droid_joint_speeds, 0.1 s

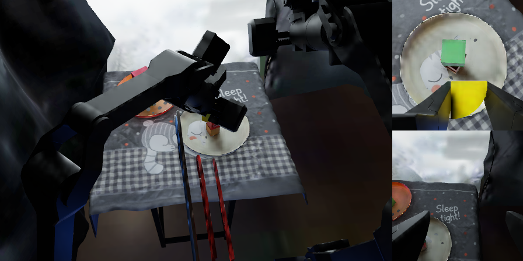R joints 4 79 91 -48 1 0, 389 -221 336, 81 5 -58, 7 -100 1, 70. L joints -41 115 102 -48 -2 -4, 379 -75 138, 39 -29 -87, -60 -80 0, 24. Camera -128 -1 710, 62 -5 -78, -9 -100 -1

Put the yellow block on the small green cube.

[0.00, 0.00, 0.00, 0.00, 0.00, 0.00, 0.19, 0.02, 0.06, 0.10, -0.04, 0.01, 0.04, 0.84]
